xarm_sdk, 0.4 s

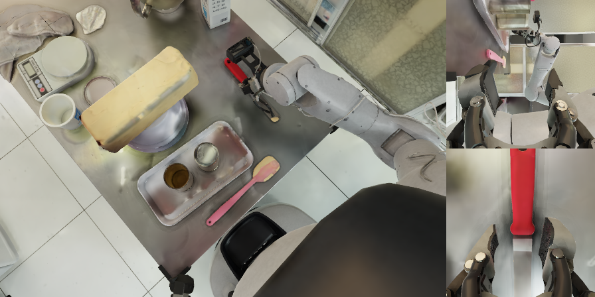R 453 -312 38, 53 -3 -85, -8 -100 -2, 51. L 169 192 86, 68 -73 0, 0 0 100, 54. Camera 229 -2 796, 16 -15 -98, -68 -74 0
right.set_servo_cartesian([453.5, -311.8, 37.7, -178.8, -32.0, -5.4])
right.set_gripper_position(359)
left.set_servo_cartesian([168.9, 191.7, 85.7, 89.9, 0.2, 42.8])
left.set_gripper_position(381)

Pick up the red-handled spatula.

right.set_servo_cartesian([451.8, -316.0, 27.4, -179.9, -32.0, -4.8])
left.set_servo_cartesian([168.9, 191.8, 85.7, 89.9, 0.1, 42.8])
left.set_gripper_position(378)
